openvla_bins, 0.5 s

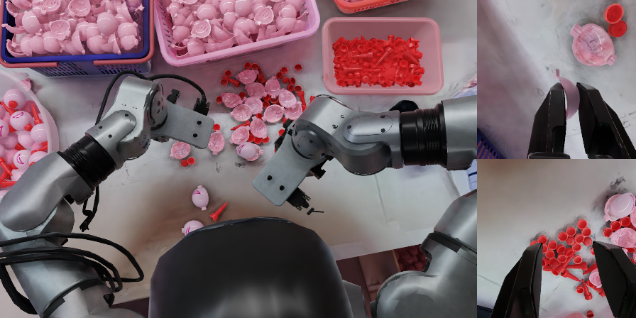R 84 3 638, -9 26 96, -75 -65 10, 38. L -127 -44 710, 2 20 98, -28 94 -19, 11. Camera 725, 0 -16 -99

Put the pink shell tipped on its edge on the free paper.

128 128 128 128 128 128 115 128 127 121 129 127 128 0
